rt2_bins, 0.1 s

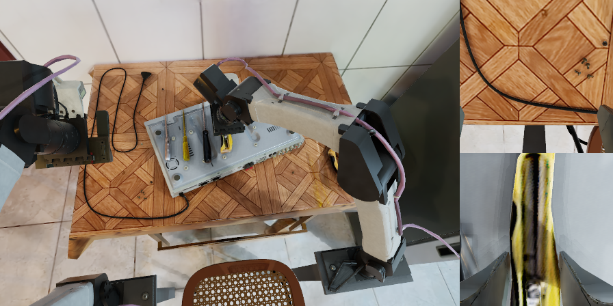R 394 -5 64, 49 3 -87, 3 -100 -2, 31. L 280 309 187, 46 0 -89, -1 -100 0, 86. Camera 2 66 694, 45 -11 -89, -13 -99 5

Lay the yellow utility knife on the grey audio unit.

0 128 128 128 128 128 129 255 128 128 128 128 128 128 0
